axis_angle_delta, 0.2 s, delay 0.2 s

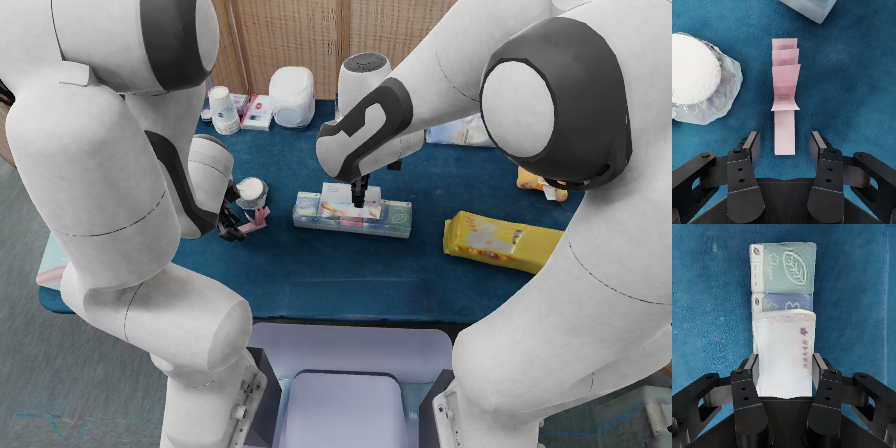R 400 17 115, 0 -1 -100, -100 1 0, 47. L 336 300 25, 17 -30 -94, -86 -51 1, 45. Camera -200 -14 854, 57 8 -82, 12 -99 -1

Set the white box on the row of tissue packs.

right position: 0.0 -0.1 -0.4; rotation: 0.56 0.83 0.03 0.4; gripper: 8.5
left position: 0.0 0.0 0.0; gripper: 0.5
